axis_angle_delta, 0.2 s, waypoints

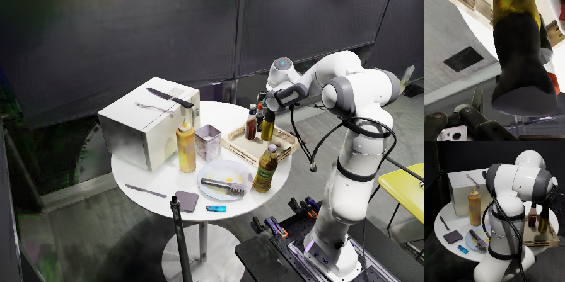R 611 -186 213, 42 -29 -86, 57 82 0, 79. Camera -372 732 1031, 67 -39 -63, -50 -86 0

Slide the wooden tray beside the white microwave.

position: -1.0 0.8 2.0; rotation: 0.73 0.66 0.17 0.3; gripper: 7.9
